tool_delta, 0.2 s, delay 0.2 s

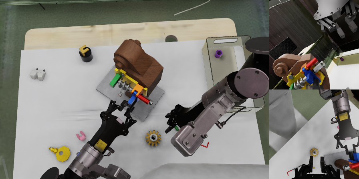R 93 689 127, -49 84 -26, -69 -18 70, 17. L -21 757 206, 58 0 81, 62 65 -44, 17. Camera 964, 0 95 32, 100 0 0

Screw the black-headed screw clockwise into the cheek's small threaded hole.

R500500500500500500499 L501499500500500518483
